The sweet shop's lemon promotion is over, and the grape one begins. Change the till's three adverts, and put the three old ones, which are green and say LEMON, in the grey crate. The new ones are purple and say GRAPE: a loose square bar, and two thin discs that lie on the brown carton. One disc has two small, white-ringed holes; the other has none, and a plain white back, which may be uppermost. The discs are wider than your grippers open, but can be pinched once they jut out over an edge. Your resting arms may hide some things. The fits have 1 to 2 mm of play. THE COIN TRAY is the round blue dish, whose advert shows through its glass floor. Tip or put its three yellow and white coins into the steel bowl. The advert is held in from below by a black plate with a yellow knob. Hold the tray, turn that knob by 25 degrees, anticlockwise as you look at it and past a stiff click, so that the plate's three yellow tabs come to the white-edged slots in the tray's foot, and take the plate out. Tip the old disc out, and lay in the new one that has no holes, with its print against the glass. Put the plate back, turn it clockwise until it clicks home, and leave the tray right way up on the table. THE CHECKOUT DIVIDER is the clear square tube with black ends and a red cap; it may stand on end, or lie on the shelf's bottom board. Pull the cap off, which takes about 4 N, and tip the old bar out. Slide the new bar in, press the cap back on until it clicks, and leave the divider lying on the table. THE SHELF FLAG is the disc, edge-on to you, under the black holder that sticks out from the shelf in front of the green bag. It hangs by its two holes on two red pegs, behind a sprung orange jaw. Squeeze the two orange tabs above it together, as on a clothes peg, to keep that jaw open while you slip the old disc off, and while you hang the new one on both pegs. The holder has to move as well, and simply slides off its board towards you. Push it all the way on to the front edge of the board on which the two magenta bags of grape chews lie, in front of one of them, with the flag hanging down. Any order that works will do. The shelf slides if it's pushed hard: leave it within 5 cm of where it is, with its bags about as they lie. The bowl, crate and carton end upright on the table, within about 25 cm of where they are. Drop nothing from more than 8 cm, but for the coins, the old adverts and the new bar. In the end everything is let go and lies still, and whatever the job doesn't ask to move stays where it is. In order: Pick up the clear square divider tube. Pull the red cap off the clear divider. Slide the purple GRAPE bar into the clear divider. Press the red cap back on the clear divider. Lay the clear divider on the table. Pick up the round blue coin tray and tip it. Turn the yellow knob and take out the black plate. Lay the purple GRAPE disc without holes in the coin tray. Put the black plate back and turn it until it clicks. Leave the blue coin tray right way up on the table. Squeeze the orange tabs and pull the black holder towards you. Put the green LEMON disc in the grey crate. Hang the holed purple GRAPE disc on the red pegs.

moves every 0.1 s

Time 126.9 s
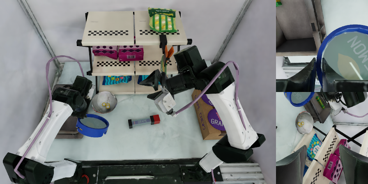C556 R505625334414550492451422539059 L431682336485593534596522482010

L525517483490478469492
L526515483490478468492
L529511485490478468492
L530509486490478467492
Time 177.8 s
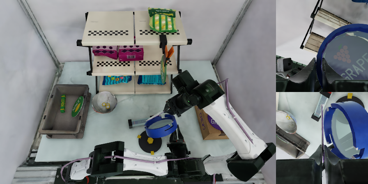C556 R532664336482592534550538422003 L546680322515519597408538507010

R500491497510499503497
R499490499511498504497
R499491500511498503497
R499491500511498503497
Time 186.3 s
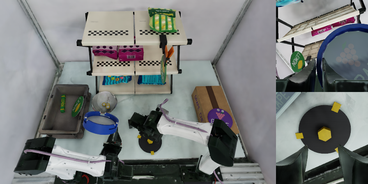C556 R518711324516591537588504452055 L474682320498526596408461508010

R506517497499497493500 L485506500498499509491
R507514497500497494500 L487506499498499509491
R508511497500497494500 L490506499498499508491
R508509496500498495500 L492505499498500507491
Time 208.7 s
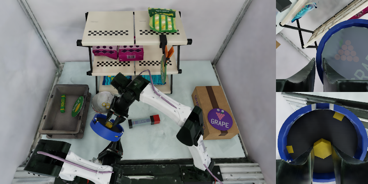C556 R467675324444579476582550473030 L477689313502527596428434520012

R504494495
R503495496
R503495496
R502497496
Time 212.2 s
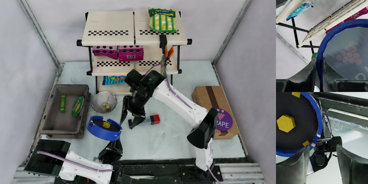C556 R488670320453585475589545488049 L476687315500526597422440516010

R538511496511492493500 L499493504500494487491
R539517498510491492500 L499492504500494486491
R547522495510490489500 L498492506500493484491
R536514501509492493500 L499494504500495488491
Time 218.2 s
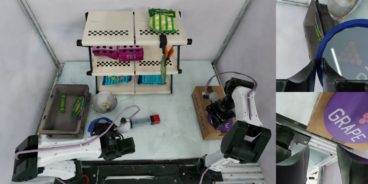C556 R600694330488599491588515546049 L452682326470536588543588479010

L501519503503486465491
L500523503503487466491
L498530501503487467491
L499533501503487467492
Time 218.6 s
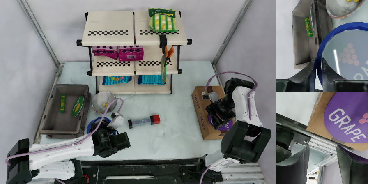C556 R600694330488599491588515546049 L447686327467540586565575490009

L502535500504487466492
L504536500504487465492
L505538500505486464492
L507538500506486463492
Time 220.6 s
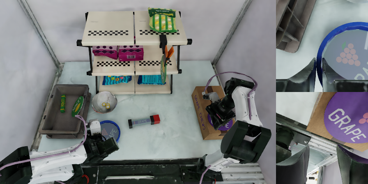C556 R600694330488599491588515546049 L441715324466548581594516530010

L511513500499501493492
L510512500499501493518
L509513500499501494518
L509513500498501494516
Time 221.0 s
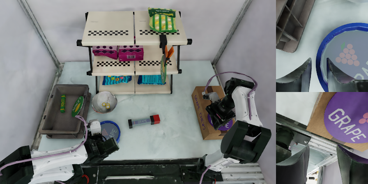C556 R600694330488599491588515546049 L442716324466548581594516530026

L509511500498501495500
L510506500499501494500
L508503501500501496500
L505502500500501497500
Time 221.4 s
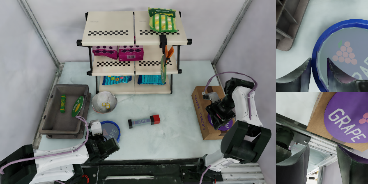C556 R600694330488599491588515546049 L443718324468550580595513530026

L502501500
L502500500
L503500500
L502500500
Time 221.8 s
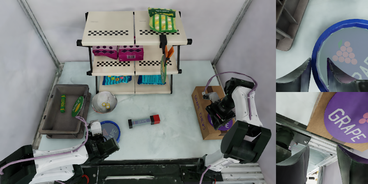C556 R600694330488599491588515546049 L443718324468550581595513530026

L502500500
L502500500
L502500500
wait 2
L502486497
L504471494
L503467494
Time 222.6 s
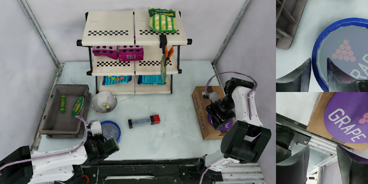C556 R600694330488599491588515546049 L445716323471551581595511528026

L507458499504500500536
L507457502506500502536
L505461503506500504526
L510458508510501505500
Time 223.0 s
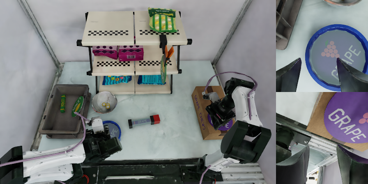C556 R600694330488599491588515546049 L451706323476551582597505525062

L513457514513502505500
L517454517516503505500
L512461516514502505500
L514459516515502505500
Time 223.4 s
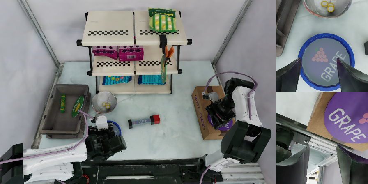C556 R600694330488599491588515546049 L457698326479545587598504522062

L517456517515502504500
L524450518517503504500
L518457515514501504500
L518457515514501504500
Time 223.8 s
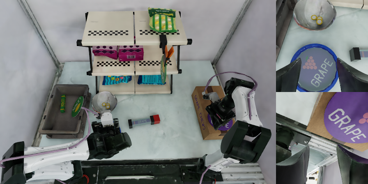C556 R600694330488599491588515546049 L464690330483537591598502518062

L518456514514500504500
L522450515515500503500
L517457512513499503500
L517456512512499503500
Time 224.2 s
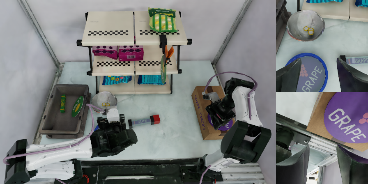C556 R600694330488599491588515546049 L471681333486530594599501514062

L517456512512499504500
L522451513513499503500
L517458511511498503500
L517458510511498503500
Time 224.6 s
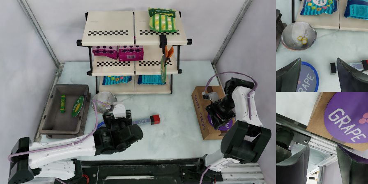C556 R600694330488599491588515546049 L478673336489525596599500512062

L518456510510498503500
L522451510511498502500
L516458509510497501500
L516459508509497501500
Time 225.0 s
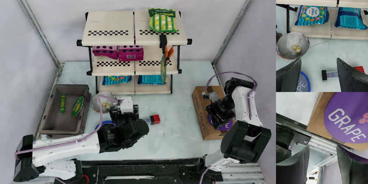C556 R600694330488599491588515546049 L486663339491518598600500509062

L517459508509497502500
L523452509509498501500
L516460507508497501500
L516460507508497501500
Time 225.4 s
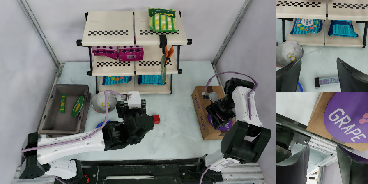C556 R600694330488599491588515546049 L493654341493512599600499507062

L517459508508497501500
L523454509508498500500
L517461506506498499500
L517461506506498499500
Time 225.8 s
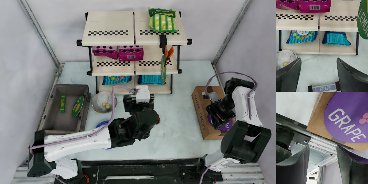C556 R600694330488599491588515546049 L501645344494506600600499506062

L518461507506499499500
L524457509507499499500
L518466507506499500500
L519465509506499500500
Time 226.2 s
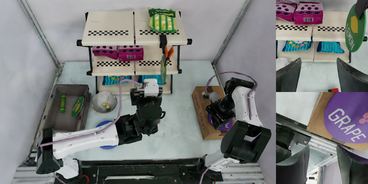C556 R600694330488599491588515546049 L508636347495501600600498505062

L521464510507500500500
L527458513508501499500
L520467510506501499500
R513498501502497498500 L521469514507501501500
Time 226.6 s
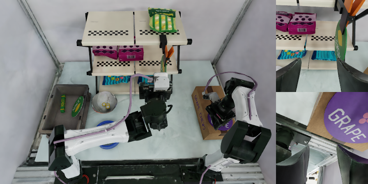C556 R600694330488599491588515546049 L515628349496495600600497504062

R525497501504494496500 L523469518508501502500
R534495502505492494500 L527467523510501502500
R529496503504491495500 L521475519508501502500
R525496505504489495500 L517478518508500503500
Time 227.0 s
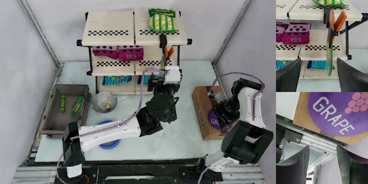C556 R607693330491599494588511547049 L522623355496488599600498503062

R521497505504489495500 L514478516507500502500
R521498505504490496500 L513477516508500501500
R520498504503491496500 L512481516507500502500
R517498505503492496500 L510485513506500503500
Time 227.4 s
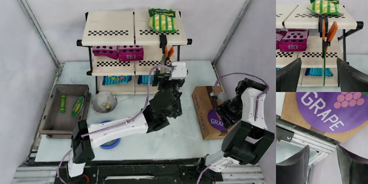C556 R613693330495600497585506553049 L527619359496482598600499504062

R514499505503493497500 L509485511505500503500
R510500504502494498500 L505487509504501502500
R510499504502495498500 L504488508504501502500
R510499504502495498500 L504488509504501502500
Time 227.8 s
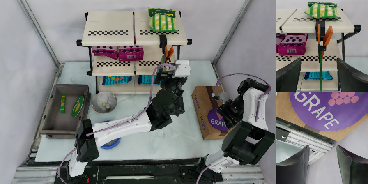C556 R615692331496600498583504555049 L529618361496480598600501504062

R511499504502495498500 L506488510504500501500
R511499504502495498500 L508489510504500502500
R509499504501495498500 L506491508503501502500
R506500504501496498500 L503493506502501502500
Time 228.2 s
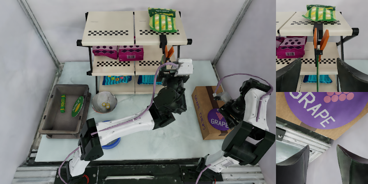C556 R617692331497600500582502557049 L531617362496478597600501505062

R505500504501496499500 L501492505
R504501504501497499500 L500492505
R503501503501497499500 L500492505
R503501503 L500492505
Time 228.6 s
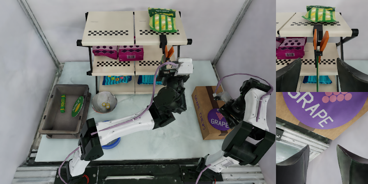C556 R618692331498600500581501558049 L530616363496477597600501504062

R502501502 L500494504
L502498503
L503502501
L503503500
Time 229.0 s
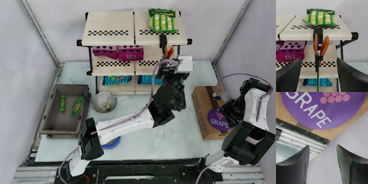C556 R618692332499600501580501560049 L531614363497476597600502504062

L502503500
hold
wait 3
L499499509501500500500
L499498517
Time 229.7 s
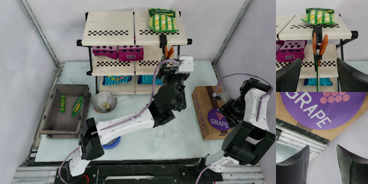C556 R618692332499600501580501560049 L531615364497476597600503504062

L499498519501501501500
L499497520
L501497516
L503496513
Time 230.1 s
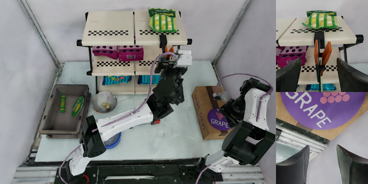C556 R618692332499600501580501560049 L530613370497475597600505504062

L503498511
L503500511
L502500511
L501498510
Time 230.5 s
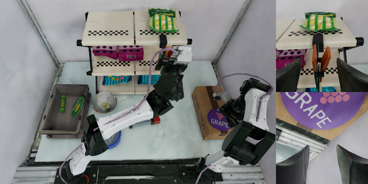C556 R618692332499600501580501560049 L530613373498475597600506504062

L500498508
L499499505500501497460
L498500502500501497460
L498500501500501497460
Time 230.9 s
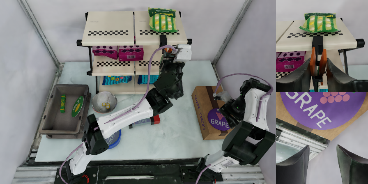C556 R618692332499600501580501560049 L530613375498475597600506503023

L497500501500500497476
L498500501500500497479
L497500501500500498484
L497500501500500498484
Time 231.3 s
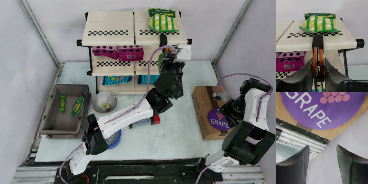C556 R618692332499600501580501560049 L530613375498475597600506503017

L497500501500500498484
L498500501
L498501501
L498501501
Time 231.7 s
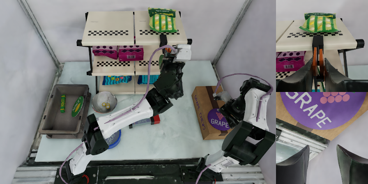C556 R618692332499600501580501560049 L530613375498475597600505503017

L498500501
hold
hold
hold
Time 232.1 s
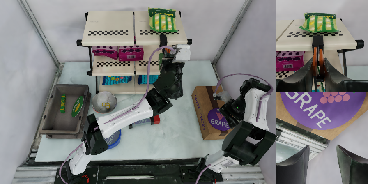C556 R618692332499600501580501560049 L530613375498475597600503503017

hold
hold
hold
hold
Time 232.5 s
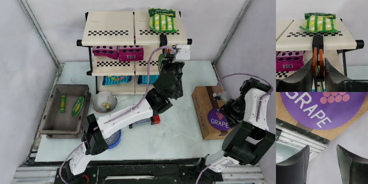C556 R618692332499600501580501560049 L530613375498475597600503503017

hold
hold
hold
hold
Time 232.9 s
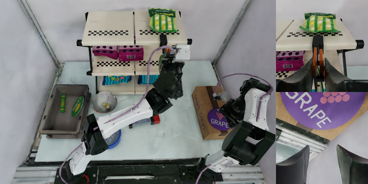C556 R618692332499600501580501560049 L530613375498475597600503503017

hold
hold
hold
hold
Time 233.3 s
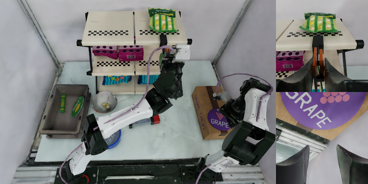C556 R618692332499600501580501560049 L530613375498475597600503503017

hold
hold
hold
hold
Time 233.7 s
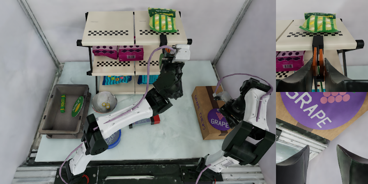C556 R618692332499600501580501560049 L530613375498475597600503503017

hold
hold
hold
hold
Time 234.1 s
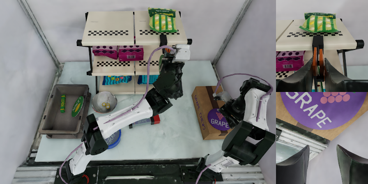C556 R618692332499600501580501560049 L530613375498475597600503503017

hold
hold
hold
hold
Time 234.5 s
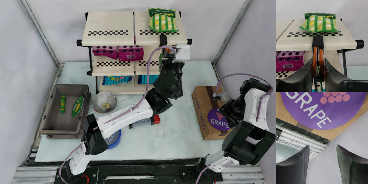C556 R618692332499600501580501560049 L530613375498475597600503503017

hold
hold
hold
hold
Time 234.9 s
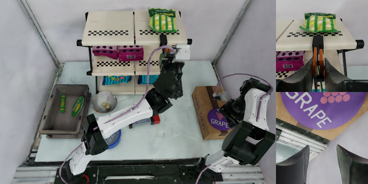C556 R618692332499600501580501560049 L530613375498475597600503503017

hold
hold
hold
hold
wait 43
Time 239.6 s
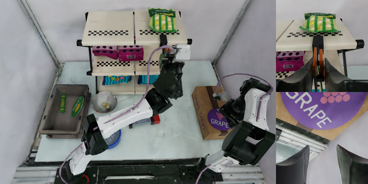C556 R618692332499600501580501560049 L530613375498475597600504503017

hold
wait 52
R487496506507501503490
R473491512515502506490
R462487517522504509493
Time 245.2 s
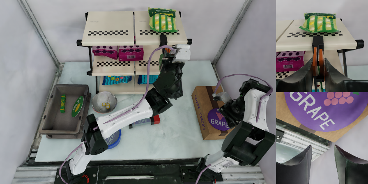C556 R616693332495600503581502558040 L530613375498475597600504503017

R455480523529505510500
R452477529532505510500
R451479531532505512500
R451481533532505513500
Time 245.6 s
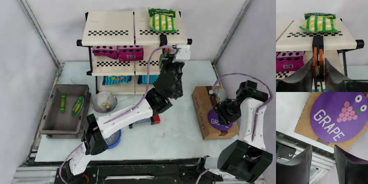C556 R603688335487595527584496554039 L530613375498475597600504503017

R452481534532505513500
R452478535533505513500
R453475536534505513500
R453473537535506513500
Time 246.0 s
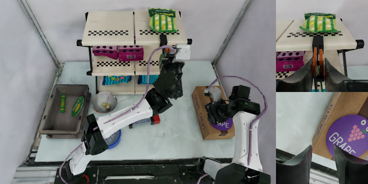C556 R589686339479584550587493549039 L530613375498475597600504503017

R454472538535506513500
R454469538535506514500
R456466539535506514500
R458464539536507514500
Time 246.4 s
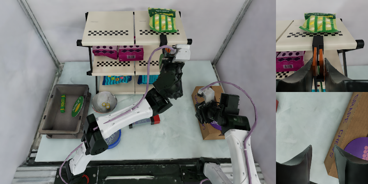C556 R574684344472567569589492544039 L530613375498475597600504503017

R459462539536508514500
R461460539537509514500
R462455539538510514500
R463452538539511515500
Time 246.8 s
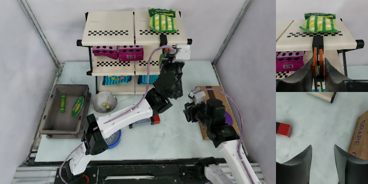C556 R560682350467546582591491541039 L530613375498475597600504503017

R464448537539512516500
R465445535540512517500
R466442534541513519500
R479448527533511516500
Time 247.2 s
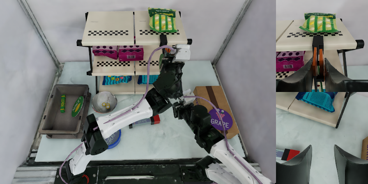C556 R546680356468522592593489536039 L530613375498475597600504503017

R482447524532511517500
R484444520531510517500
R481448517530508517500
R484456510524505514500
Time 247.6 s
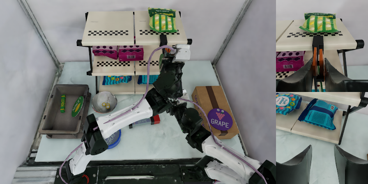C556 R539675362472504596595491528039 L530613375498475597600504503017

R490456508523505513500
R493455506522505512500
R490461505520504511500
R490467503517503509500
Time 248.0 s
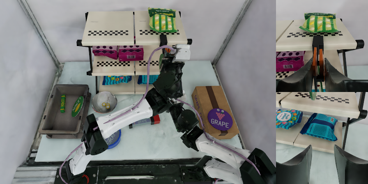C556 R536671365475491596597494524039 L530613375498475597600504503017

R492468501516503509500
R495469500515502509500
R495470500515502508500
R494472500514502508500
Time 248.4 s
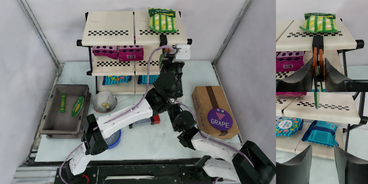C556 R534669366478483596597496522039 L530613375498475597600504503017

R494474499513501507500
R496475497511501507500
R499474496510501506500
R499476496509500506500
